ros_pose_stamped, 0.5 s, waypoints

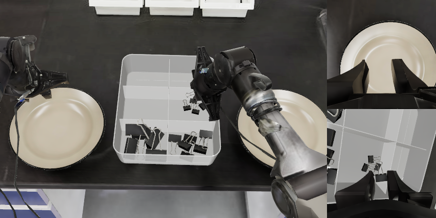R 535 -55 97, 37 22 -90, 89 19 41, 18. L 485 306 137, 28 0 -96, 18 -98 5, 28. Camera 3 18 853, 53 1 -84, 2 -100 1
right_pose: {position: {x: 0.5355, y: -0.0552, z: 0.0966}, orientation: {x: 0.603, y: 0.766, z: 0.206, w: 0.079}}
right_gripper: {position: 0.0176}
left_pose: {position: {x: 0.4854, y: 0.3063, z: 0.1366}, orientation: {x: 0.986, y: 0.092, z: 0.141, w: 0.012}}
left_gripper: {position: 0.0285}

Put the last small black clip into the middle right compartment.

right_pose: {position: {x: 0.5402, y: -0.0356, z: 0.0374}, orientation: {x: 0.595, y: 0.772, z: 0.203, w: 0.098}}
right_gripper: {position: 0.0143}
left_pose: {position: {x: 0.4854, y: 0.3062, z: 0.1366}, orientation: {x: 0.986, y: 0.092, z: 0.142, w: 0.011}}
left_gripper: {position: 0.0276}
